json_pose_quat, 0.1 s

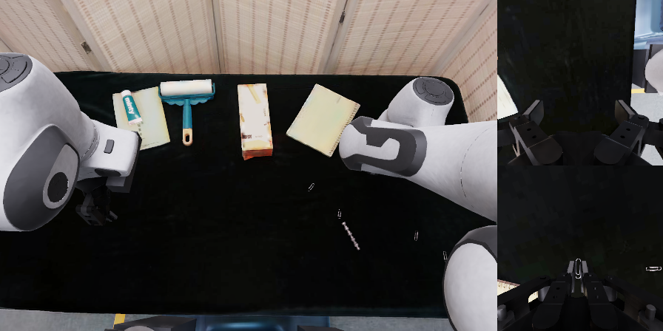R 505 -295 78, 1 2 -100, -98 22 -1, 7. L 317 255 289, -6 1 -100, -100 0 6, 85. Camera 152 -9 867, 38 3 -92, 7 -100 -1
{"right": {"position": [0.505, -0.295, 0.078], "rotation": [0.010, -0.624, 0.781, 0.004], "gripper": 0.007}, "left": {"position": [0.317, 0.255, 0.289], "rotation": [0.020, 0.707, -0.706, -0.024], "gripper": 0.085}}

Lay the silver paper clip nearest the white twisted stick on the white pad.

{"right": {"position": [0.540, -0.271, 0.090], "rotation": [0.001, -0.668, 0.744, -0.001], "gripper": 0.000}}
